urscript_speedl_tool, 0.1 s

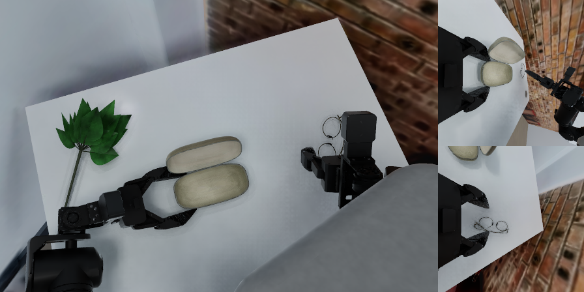R 236 785 231, 5 82 58, 100 -6 1, 69. L -62 828 144, 88 37 28, 26 11 -96, 72. Camera 840, 0 96 29, 100 0 0

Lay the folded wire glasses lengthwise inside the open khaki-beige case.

speedl(in_tool([-0.013, 0.026, 0.004, -0.13, -0.03, 0.11]), a=5) # right
rq_move(78) # right
speedl(in_tool([0.000, 0.000, 0.000, 0.00, 0.00, 0.00]), a=5) # left
rq_move(104) # left
